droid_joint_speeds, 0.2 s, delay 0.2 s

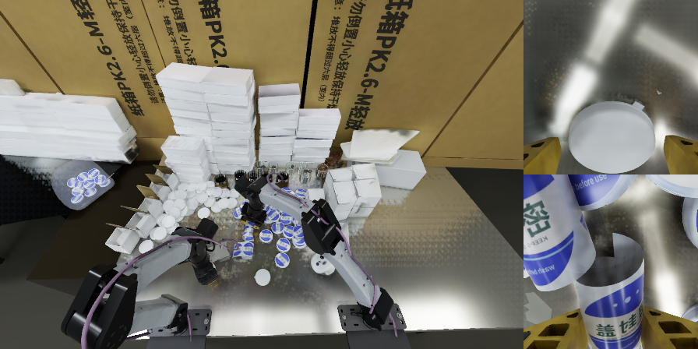R joints 45 145 129 -68 -12 66, 335 82 28, -7 23 -97, -34 -92 -19, 32. L joints -22 75 35 -50 0 38, 163 244 17, -1 0 -100, -87 -50 0, 68. Camera -95 18 826, 66 1 -75, -2 -100 -3

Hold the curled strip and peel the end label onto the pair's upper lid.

[-0.01, 0.01, 0.09, -0.05, -0.02, 0.00, 0.72, 0.02, -0.15, 0.23, -0.38, 0.04, 0.03, 0.28]
